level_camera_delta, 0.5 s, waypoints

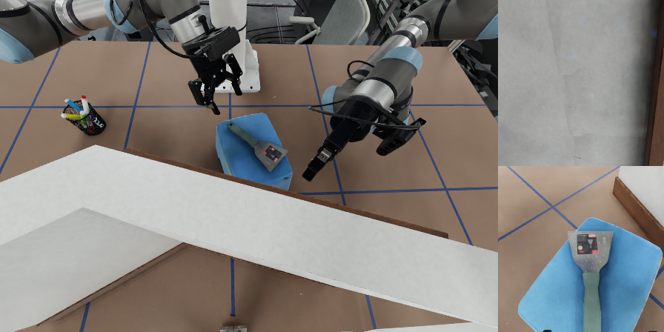R -32 452 391, 41 85 -34, -63 -1 -77, 88. L 135 361 153, -65 21 -73, -14 -98 -16, 73. Camera 703, 5 91 42, 100 -5 0

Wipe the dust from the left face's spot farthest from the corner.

R500500500 L490500512500500500515
